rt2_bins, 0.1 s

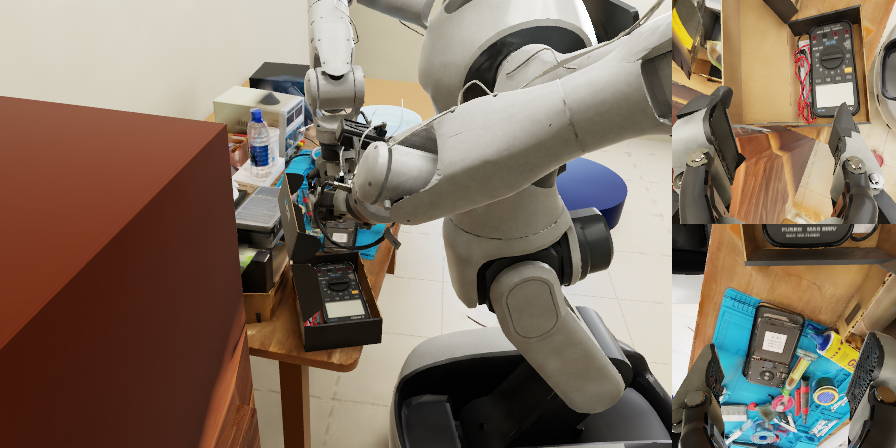R 283 9 135, -2 14 -99, 99 11 0, 92. L 293 253 275, 26 -72 -64, -95 -7 -32, 63. Camera 349 1063 786, -5 -84 -54, -100 6 0

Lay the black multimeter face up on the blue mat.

0 128 133 127 128 128 128 64 124 131 127 129 125 126 115
